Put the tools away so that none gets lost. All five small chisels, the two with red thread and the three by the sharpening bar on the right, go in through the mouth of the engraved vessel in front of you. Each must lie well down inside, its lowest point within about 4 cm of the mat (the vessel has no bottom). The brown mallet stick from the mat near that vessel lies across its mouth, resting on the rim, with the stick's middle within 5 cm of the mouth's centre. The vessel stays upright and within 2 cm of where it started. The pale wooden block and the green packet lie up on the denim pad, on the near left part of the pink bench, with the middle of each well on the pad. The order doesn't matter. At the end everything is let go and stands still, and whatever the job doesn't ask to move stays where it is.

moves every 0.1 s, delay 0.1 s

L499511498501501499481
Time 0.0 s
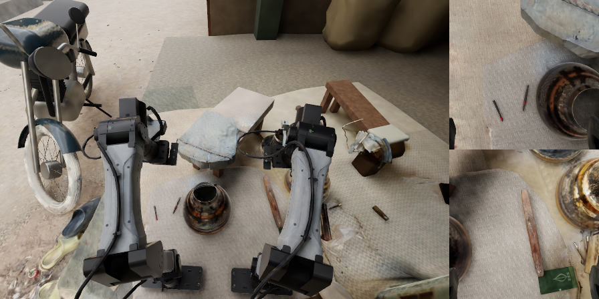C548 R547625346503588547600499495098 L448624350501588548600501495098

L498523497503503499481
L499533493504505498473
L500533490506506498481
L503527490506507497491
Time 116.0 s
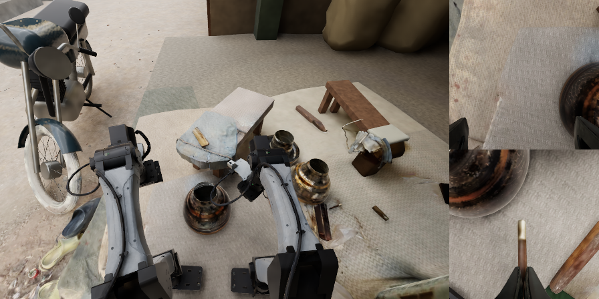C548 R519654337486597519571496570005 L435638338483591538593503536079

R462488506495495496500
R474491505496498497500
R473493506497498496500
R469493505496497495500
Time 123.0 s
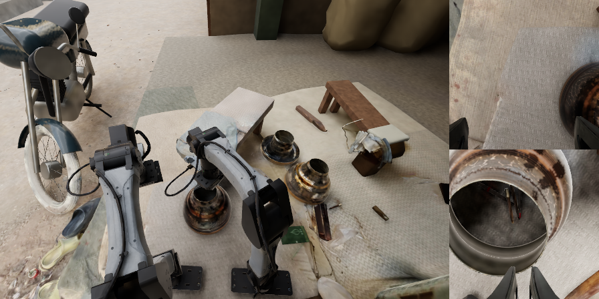C548 R493657345501600507571494571014 L435638338483591538593503536079

R536492503508516499500
R536493502508516499500
R539495502509516499500
R536496501507515499500
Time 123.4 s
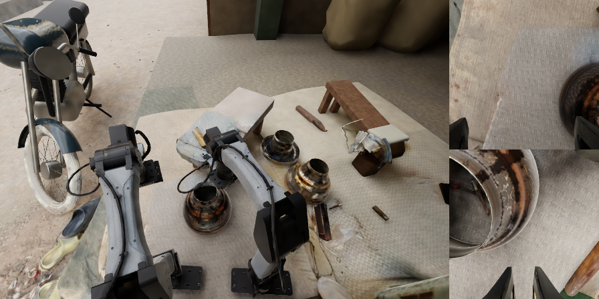C548 R504657346503599514582490556017 L435638338483591538593503536079

R538496501508515498505
R540499501508516499505
R538500500507514498500
R539500500507514498500
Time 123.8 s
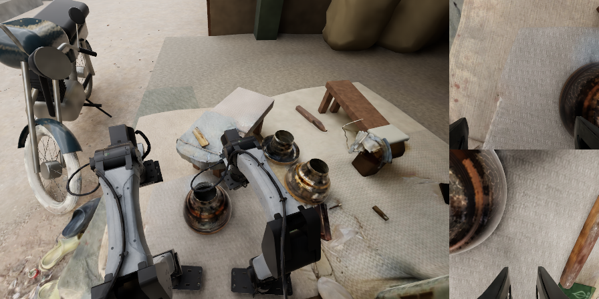C548 R516657346505598521590486542021 L435638338483591538593503536079

R541501500507514498500
R539502499506512498500
R539502499507512497500
R541503499507513497500
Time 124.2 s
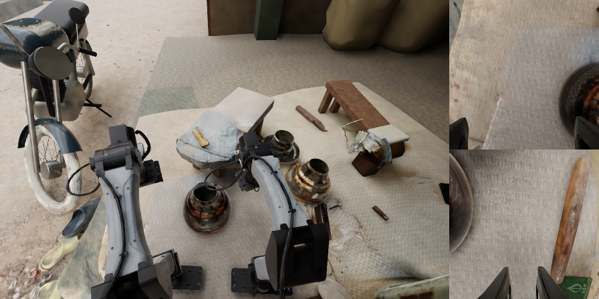C548 R528659347509596527595484526021 L435638338483591538593503536079

R538503498506512497500
R539504498506512498500
R541505499507513499500
R536504498506511499500
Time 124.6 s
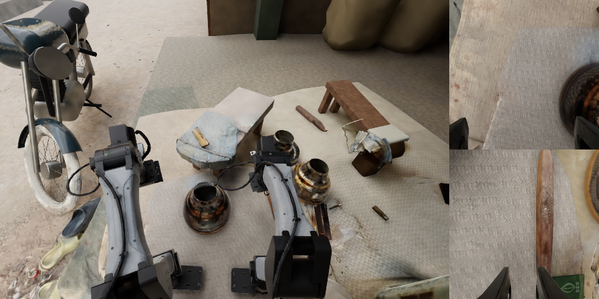C548 R539661347514594531598482511021 L435638338483591538593503536079

R534505497506511499500
R536506498506511500500
R533505497506510500500
R533508498505510500500
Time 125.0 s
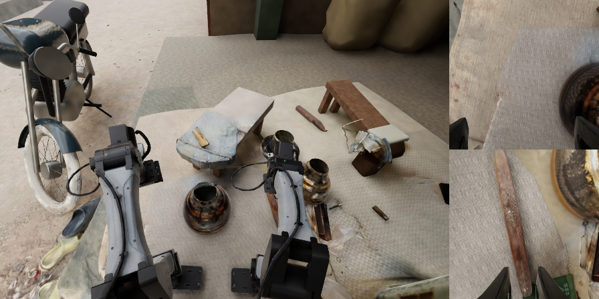C548 R552664347520592535598481493021 L435638338483591538593503536079

R533510498504511500500
R534512498503511500500
R535514497504512501500
R538515497505514501500
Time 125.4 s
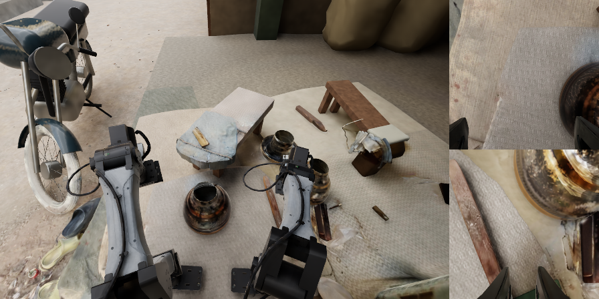C548 R564667347526589537596481478021 L435638338483591538593503536079

R534512497505513501500
R533513497505513502500
R535514497505514502500
R533514496504513502500
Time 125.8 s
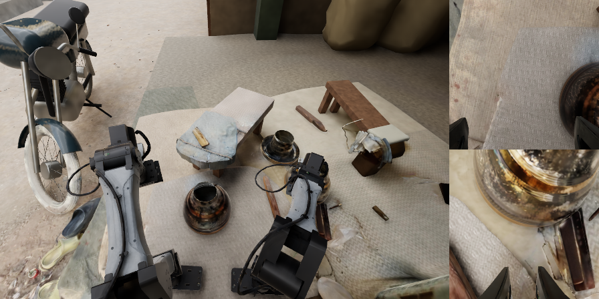C548 R579671347534585539590482461021 L435638338483591538593503536079

R533515496505513502500
R536516497506514502500
R532515496505514502500
R532517495506514503500
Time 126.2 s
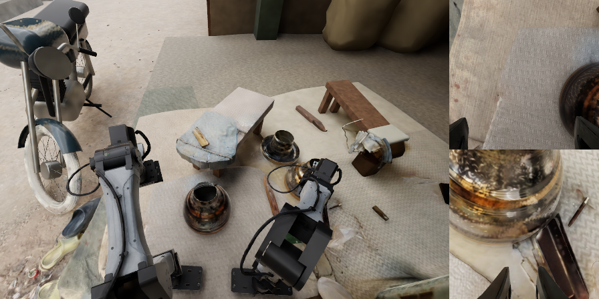C548 R591675346540583539583485447021 L435638338483591538593503536079

R535516496507515502500
R531516496506514502500
R531516496506514502500
R535514498508515501500
